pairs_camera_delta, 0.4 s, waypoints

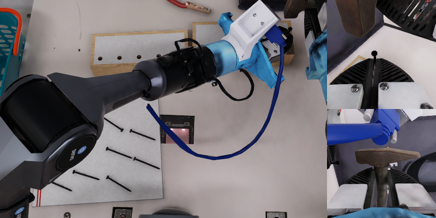R 256 -179 627, -1 -87 50, 1 -50 -87, 20. L 227 -136 713, 82 -31 49, 51 79 -35, 2. Camera 708, -7 -37 -93

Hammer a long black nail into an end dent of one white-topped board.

R: position x=-1 y=+0 z=-3 rotation rx=-0.5 ry=-0.1 rz=+0.1 grip=-20 | L: position x=+0 y=+4 z=+3 rotation rx=+0.0 ry=+0.3 rz=+0.4 grip=-2
